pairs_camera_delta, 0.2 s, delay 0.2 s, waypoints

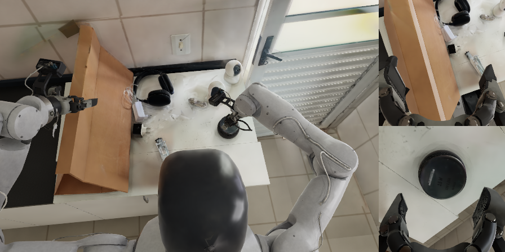R 178 -24 1132, -16 29 94, 67 -67 32, 101. L -338 -85 811, 22 -30 93, 97 16 -18, 109. Camera 1107, -2 -44 -90

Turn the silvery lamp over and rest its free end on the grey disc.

R: position x=-1 y=-10 z=-14 rotation rx=+0.8 ry=-0.4 rz=+0.1 grip=+1 | L: position x=+66 y=+19 z=+27 rotation rx=-8.4 ry=-2.1 rz=-3.1 grip=-10
